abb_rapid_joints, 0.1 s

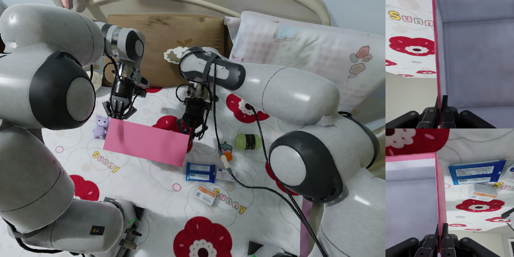R joints 17 48 25 -81 16 80 36, 338 105 163, -84 -1 -55, 2 -100 -2, 5. L joints 8 23 0 -110 7 67 3, 311 381 220, -92 -2 -40, 3 -100 -3, 5. Camera 104 23 867, 39 10 -92, 26 -97 0
T_ROB_R: MoveAbsJ [17.0,47.8,24.9,-80.9,16.4,79.7,36.2], vmax, fine, tool0;
T_ROB_R: g_MoveTo 5.0;
T_ROB_L: MoveAbsJ [8.1,23.2,-0.3,-110.4,6.9,66.9,3.2], vmax, fine, tool0;
T_ROB_L: g_MoveTo 4.6;

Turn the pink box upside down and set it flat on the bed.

T_ROB_R: MoveAbsJ [17.4,54.2,26.6,-78.1,22.7,76.3,39.0], vmax, fine, tool0;
T_ROB_R: g_MoveTo 0.0;
T_ROB_L: MoveAbsJ [8.8,31.7,0.6,-105.9,12.0,61.5,6.6], vmax, fine, tool0;
T_ROB_L: g_MoveTo 0.0;
